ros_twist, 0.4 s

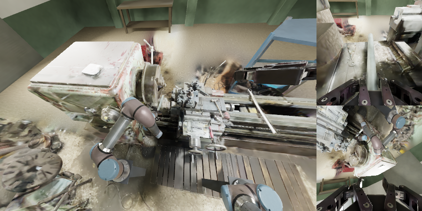R 280 -99 968, 50 71 -50, -65 69 32, 60. L 675 254 51, 70 -9 -71, -13 -99 0, 30. Camera 31 77 1162, 54 14 -83, 14 -99 -7

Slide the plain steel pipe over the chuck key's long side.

right_twist: {linear: {x: 0.000, y: 0.000, z: 0.000}, angular: {x: 0.00, y: 0.00, z: 0.00}}
right_gripper: {position: 0.060}
left_twist: {linear: {x: -0.009, y: 0.001, z: 0.005}, angular: {x: 0.00, y: 0.00, z: 0.00}}
left_gripper: {position: 0.000}
